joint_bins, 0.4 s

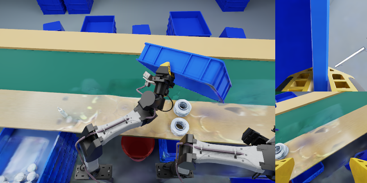R joints -105 80 103 -84 -54 -53, 62 -517 377, 71 -49 -51, -58 -81 -3, 82. L joints -59 104 93 44 -34 -98, 342 -160 502, 84 -30 46, -22 58 79, 13. Camera -116 -24 974, 57 -1 -82, -2 -100 -1

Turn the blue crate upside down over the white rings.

128 128 128 128 128 128 222 128 173 155 166 169 122 0
